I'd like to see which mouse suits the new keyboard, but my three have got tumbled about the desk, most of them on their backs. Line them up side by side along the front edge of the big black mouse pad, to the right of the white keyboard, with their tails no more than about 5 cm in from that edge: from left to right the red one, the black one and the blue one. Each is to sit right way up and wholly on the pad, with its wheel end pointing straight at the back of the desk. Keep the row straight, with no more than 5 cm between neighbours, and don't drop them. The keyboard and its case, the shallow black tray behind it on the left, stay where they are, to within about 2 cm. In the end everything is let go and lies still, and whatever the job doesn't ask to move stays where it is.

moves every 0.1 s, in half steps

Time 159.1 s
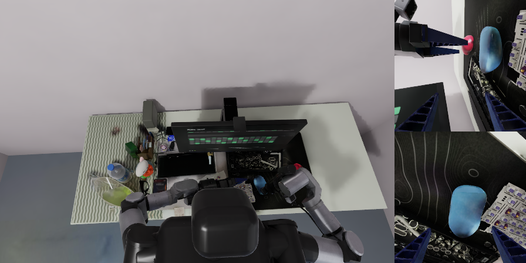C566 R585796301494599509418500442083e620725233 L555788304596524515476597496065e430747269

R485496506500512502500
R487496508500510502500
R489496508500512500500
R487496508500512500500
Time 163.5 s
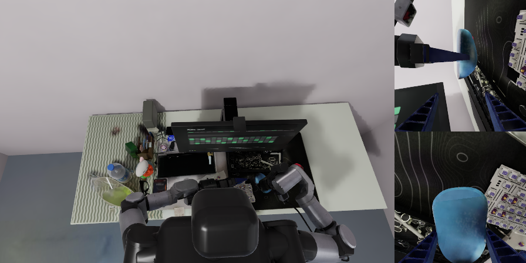C566 R578796305493599509417499444061e618728239 L555788304596524515476597496065e430747269

R483486509502464502490
R485488508502464502490
R481488507503464504490
R483490507502464502490
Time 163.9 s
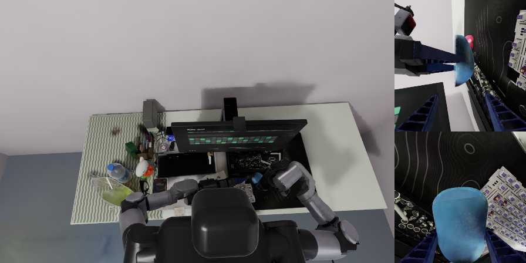C566 R574793306489599508435499424061e619726242 L555788304596524515476597496065e430747269

R482490505502464502490
R482490505502464502490
R482492503502464502490
R480494501501464504490
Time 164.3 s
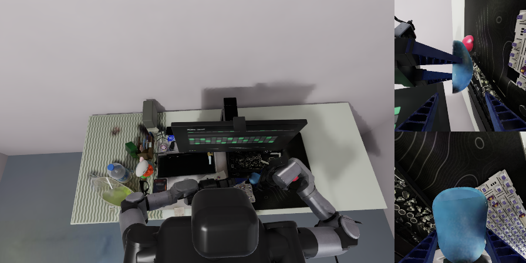C566 R570791306485599506458499409061e620724246 L555788304596524515476597496065e430747269

R480494499501466504490
R480494499502466502490
R478496499502464502490
R479496497502464502490
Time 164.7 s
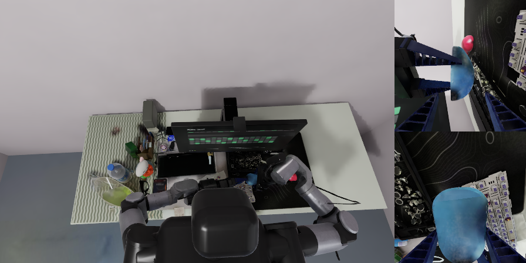C566 R566790306482598503483500402061e620723250 L555788304596524515476597496065e430747269

R481494497502464502490
R477494495500464502490
R473494498500464502490
R469492497500474502490
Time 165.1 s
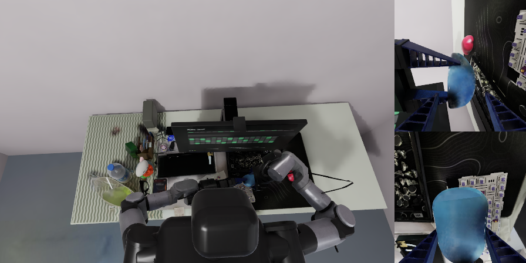C566 R561789305481598499508501400061e619723255 L555788304596524515476597496065e430747269

R469492497500484502490
R471494494500486502490
R481496497500492502490
R486496498
